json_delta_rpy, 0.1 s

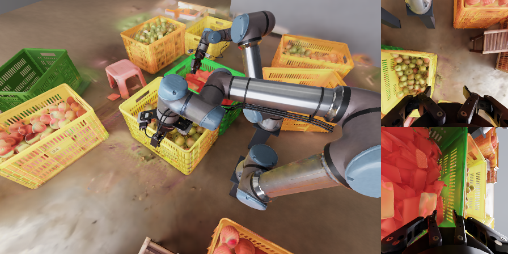R 647 -365 363, 8 63 -77, 8 77 64, 46. L 398 361 591, 26 0 -97, 0 100 0, 87. Camera 106 658 1191, 29 -53 -80, -88 -48 0

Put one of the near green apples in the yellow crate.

{"right": {"position": {"x": -9.5, "y": 25.5, "z": 3.9}, "rotation": {"roll": -3.0, "pitch": -0.1, "yaw": 0.9}, "grip": 0.62}, "left": {"position": {"x": 0.3, "y": -0.2, "z": 0.2}}}
